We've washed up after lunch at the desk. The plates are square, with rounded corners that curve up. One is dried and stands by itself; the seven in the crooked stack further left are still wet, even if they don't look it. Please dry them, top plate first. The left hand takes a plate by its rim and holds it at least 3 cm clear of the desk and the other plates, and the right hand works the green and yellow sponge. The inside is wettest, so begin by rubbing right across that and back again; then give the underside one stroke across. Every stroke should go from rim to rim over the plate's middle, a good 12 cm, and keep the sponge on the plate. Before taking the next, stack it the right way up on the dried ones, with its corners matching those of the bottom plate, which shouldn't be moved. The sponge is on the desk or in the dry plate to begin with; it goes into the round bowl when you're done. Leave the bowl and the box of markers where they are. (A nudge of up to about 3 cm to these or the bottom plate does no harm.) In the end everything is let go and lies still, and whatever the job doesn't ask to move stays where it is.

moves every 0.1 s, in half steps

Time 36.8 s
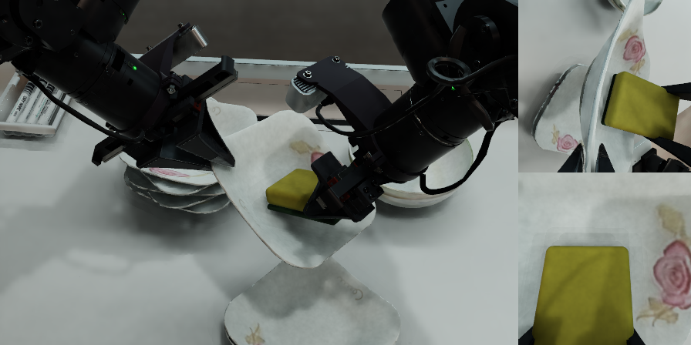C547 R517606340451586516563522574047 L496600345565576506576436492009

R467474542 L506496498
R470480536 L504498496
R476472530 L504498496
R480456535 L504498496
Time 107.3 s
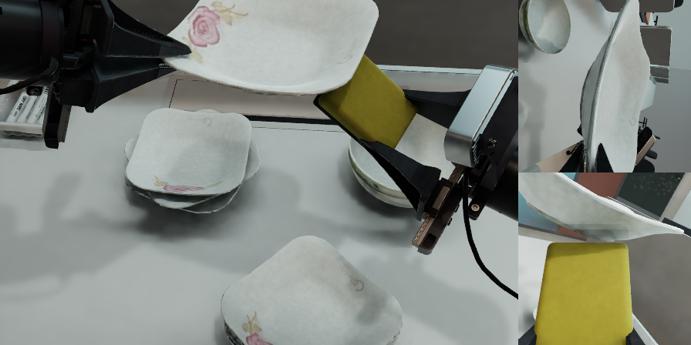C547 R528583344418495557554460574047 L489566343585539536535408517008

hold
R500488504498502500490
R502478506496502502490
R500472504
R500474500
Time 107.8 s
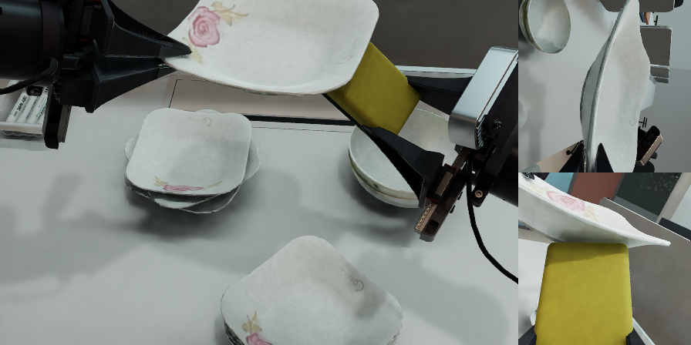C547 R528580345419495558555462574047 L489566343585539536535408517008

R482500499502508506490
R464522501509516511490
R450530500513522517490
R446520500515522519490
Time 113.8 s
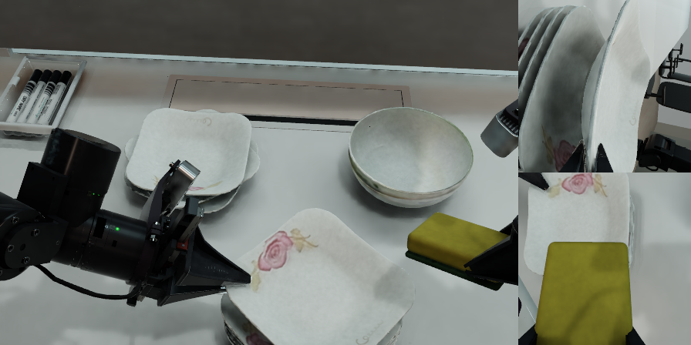C547 R548598318443580520565529570047 L500622326589545499545411495008

R496498496 L502496496
R498498498
hold
hold
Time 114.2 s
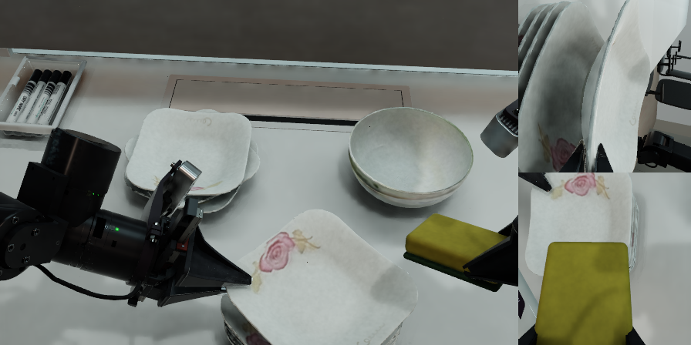C547 R548598317442579519564530570047 L500622326590544498544410494008

hold
hold
hold
L500516502
L500530504498502500493
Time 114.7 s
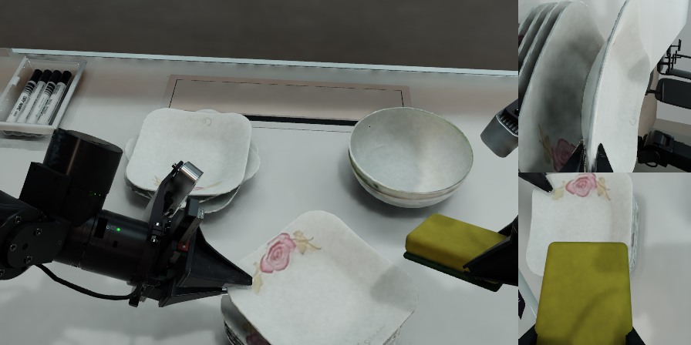C547 R548598317442579519564530570047 L500623326590544497544410494008

L500536504
L498532502
L500520500
L500512500
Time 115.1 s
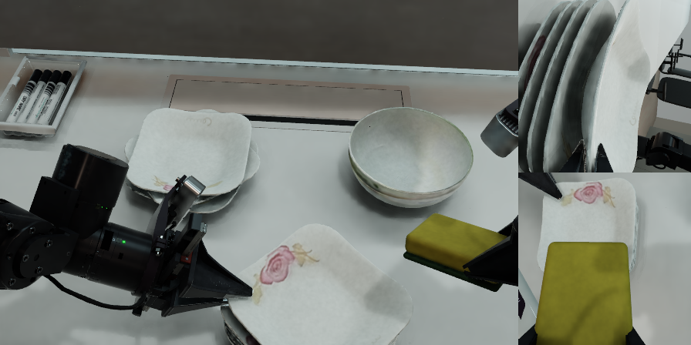C547 R548598317442579519564530570047 L500628326589545496544411495008

L500508500
L498506500
L498504498502500500514
L498502498502500500511
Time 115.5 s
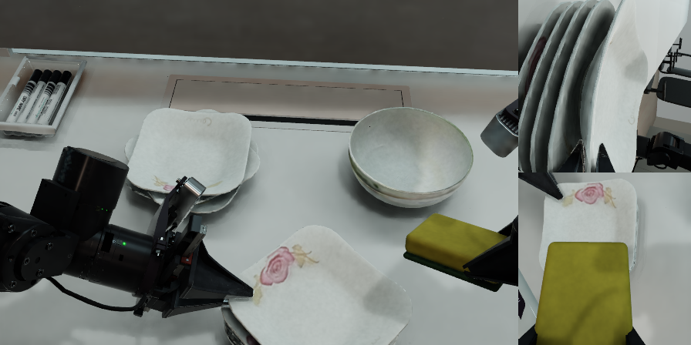C547 R548598317442579519564530570047 L500629326590544496544410494009

L498504500500500500509
L496508500
L496508500
L498508500
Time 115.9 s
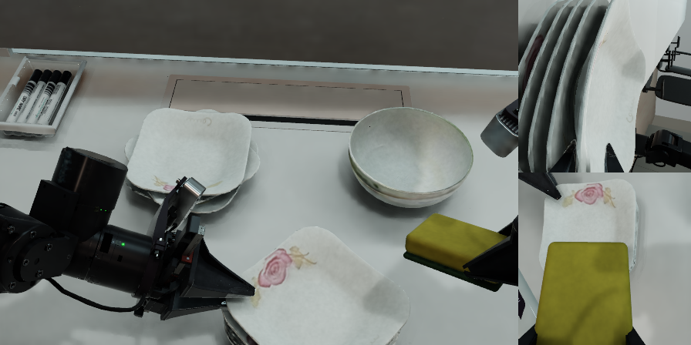C547 R548598317442579519564530570047 L500629326590543495543410494018

L496508502
L492512503
L482510503
L474508504
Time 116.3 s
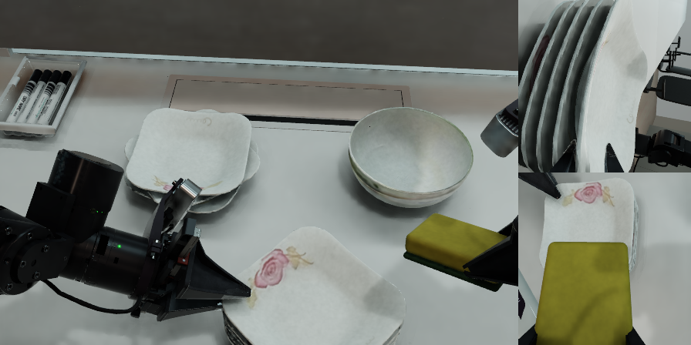C547 R548598317442579519564530570047 L499629326590543496543410493018

L458502501
L446496502
L441496510494494504500
L441498518492488507500
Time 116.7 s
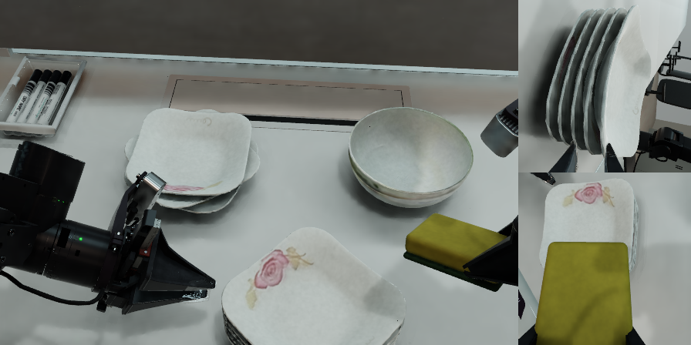C547 R548598317442579519564530570047 L489628329590544499544410496018

L442500532490482507500
L443502540490478507500
L443506548488472507500
L444510554488470507500
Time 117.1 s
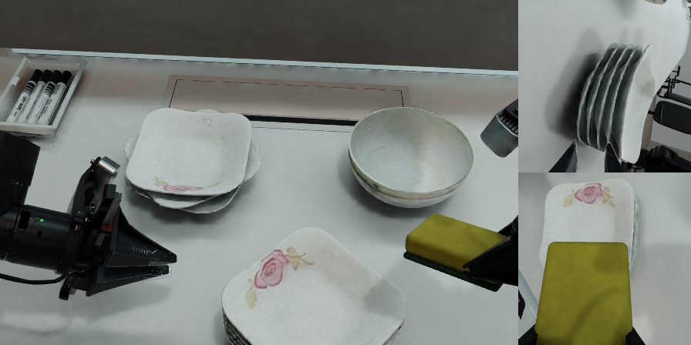C547 R548598317442579519564530570047 L478628337588546509546411506018

L463508539492478507500
L467512542492476505500
L462516555490470505500
L463514549492474507500
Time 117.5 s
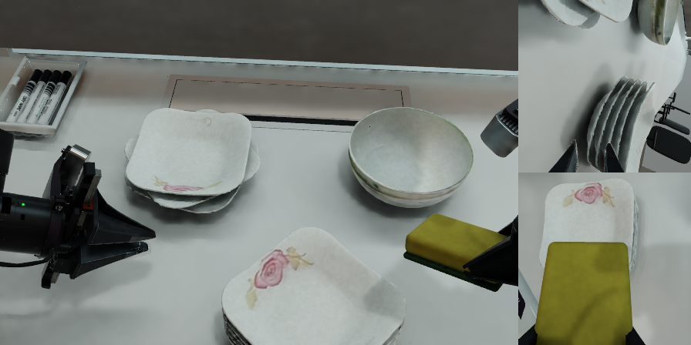C547 R548598317442579519564530570047 L473629344586548519546412515018

L466514553494472504500
L464516561496468502500
L468516552496472504500
L472514552498472502500
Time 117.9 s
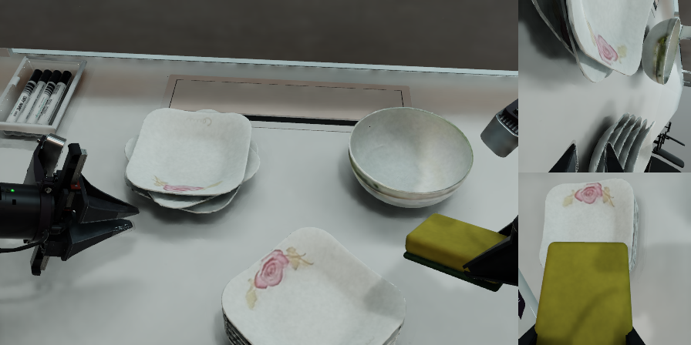C547 R548598317442579519564530570047 L467631354581549532544413523018

L476514554500472500500
L474514556502470500500
L480512535500478502500
L484510531500482500500
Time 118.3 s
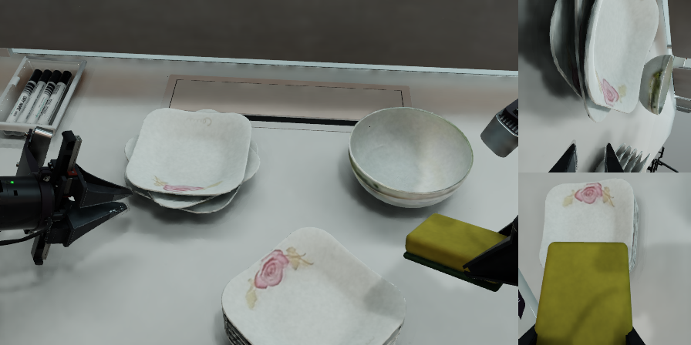C547 R548598317442579519564530570047 L463632362576548544539412527018

L488512531502484500500
L488512531502484500500
L488510527502484500500
L490510523502486500500
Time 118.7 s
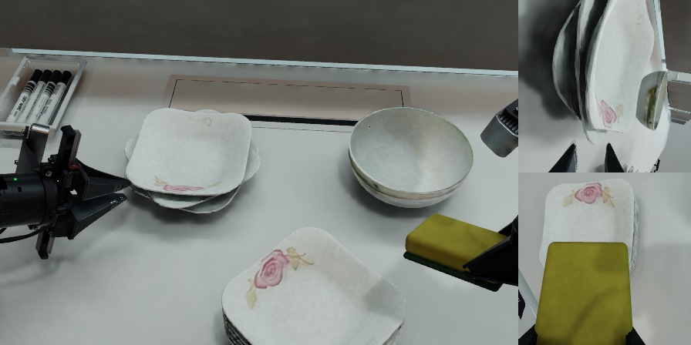C547 R548598317442579519564530570047 L462633367574545550536411528018

L489510521502486500500
L489510521502488500500
L489508521502488500500
L491508519500490500500
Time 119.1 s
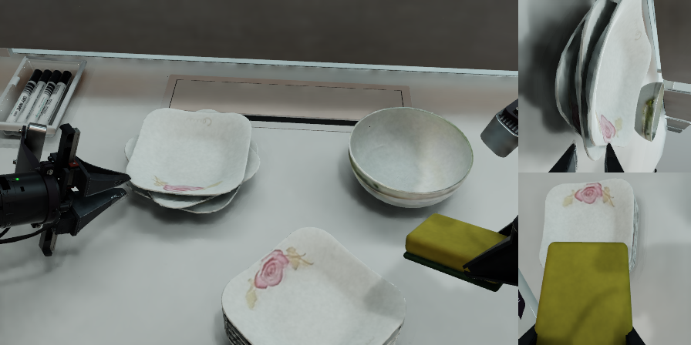C547 R548598317442579519564530570047 L462634369572543555534410527018

L493506513500492502500
L494506506498494502500
L494504506498494502500
L494504506
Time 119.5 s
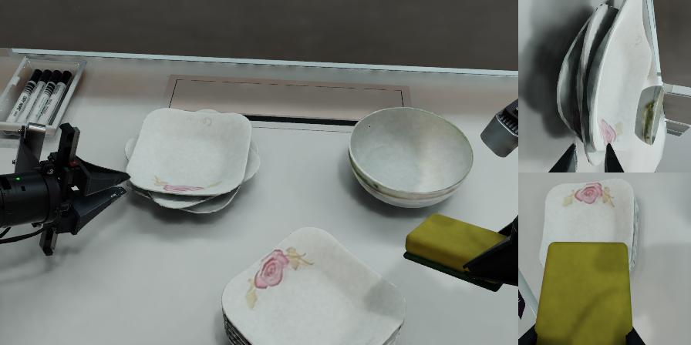C547 R548598317442579519564530570047 L461634370571544556534410528018

L494504504
L496504504
L498504502
hold
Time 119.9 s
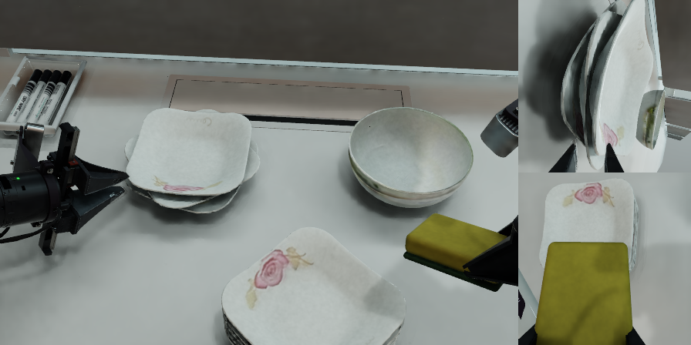C547 R548598317442579519564530570047 L461634371569544557534410529018

hold
hold
L502496504
L507492510
L511504513500502498500
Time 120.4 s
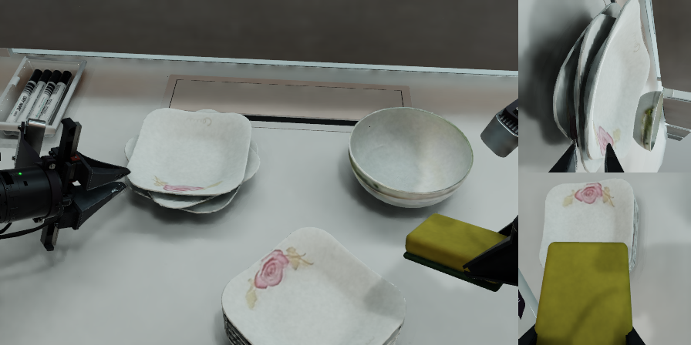C547 R548598317442579519564530570047 L462634372569544557534410528018

L515518513
L519520513
L523512516
L517500517
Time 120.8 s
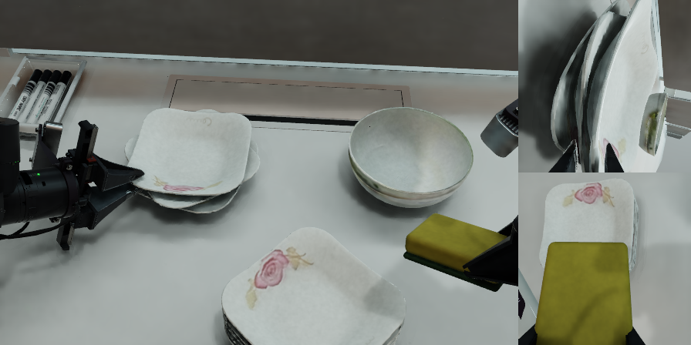C547 R548598317442579519564530570047 L465637374570544556534410529018

L513494511
L507490508508498493495
L504496504511498487495
L502496502509500489484
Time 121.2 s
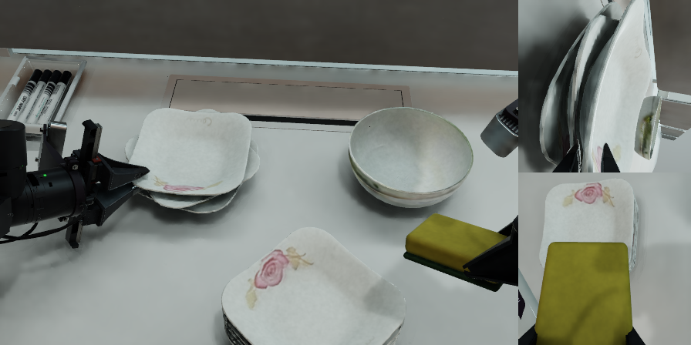C547 R548598317442579519564530570047 L466637376571540558530408526012

L502492502506502494486
L502488500504502496491
L502488500504502498491
L502488502504502498491
L502478502506502498491
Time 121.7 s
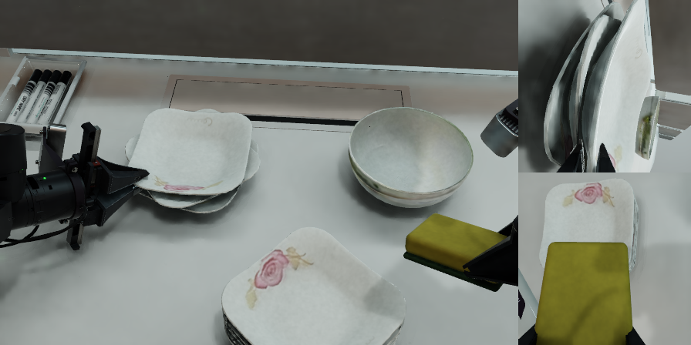C547 R548598317442579519564530570047 L466637376571539558529408526010

L502468502506502498491
R494502498 L502452502504504498491
R490502499 L502440502
R484502499500498498490 L517434481502514504491
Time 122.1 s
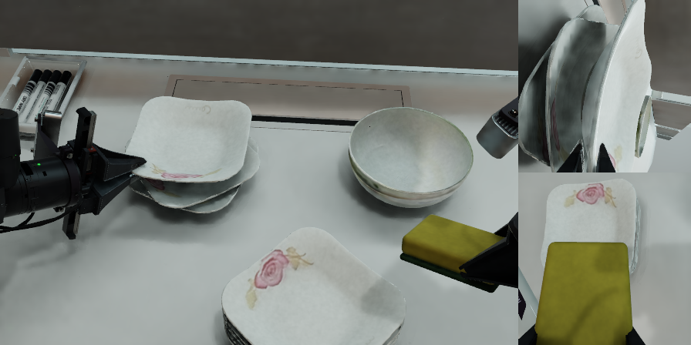C547 R546598317442579518564530571047 L466631376571539558529408526010

R484502499 L531436460501524510491
R490504499 L530456464501524508491
R492506501502500496490 L533462458499526510491
R490506501 L535460451499526514491
